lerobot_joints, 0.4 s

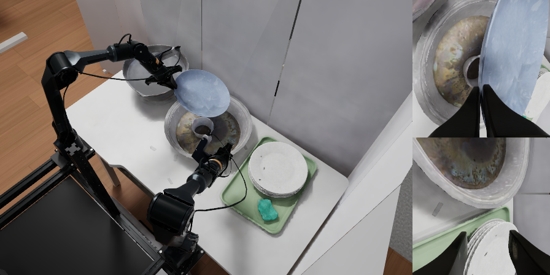R joints 15 75 -28 12 -3 -90, 320 -212 162, 71 21 -68, 70 -2 72, 41. L joints -15 102 -83 -20 50 -45, 411 126 228, 35 -38 -85, 53 -68 52, 4. Camera -173 -561 1198, 42 37 -83, 66 -75 0
{"right_j1.pos": 15.1, "right_j2.pos": 75.5, "right_j3.pos": -27.7, "right_j4.pos": 11.6, "right_j5.pos": -3.0, "right_j6.pos": -89.8, "right_grip.pos": 41, "left_j1.pos": -15.3, "left_j2.pos": 101.6, "left_j3.pos": -82.6, "left_j4.pos": -20.2, "left_j5.pos": 49.6, "left_j6.pos": -44.9, "left_grip.pos": 4}

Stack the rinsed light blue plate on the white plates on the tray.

{"right_j1.pos": 20.9, "right_j2.pos": 75.4, "right_j3.pos": -24.6, "right_j4.pos": 12.0, "right_j5.pos": -13.3, "right_j6.pos": -89.5, "right_grip.pos": 40, "left_j1.pos": -21.4, "left_j2.pos": 109.0, "left_j3.pos": -85.9, "left_j4.pos": -30.5, "left_j5.pos": 44.3, "left_j6.pos": -34.1, "left_grip.pos": 0}
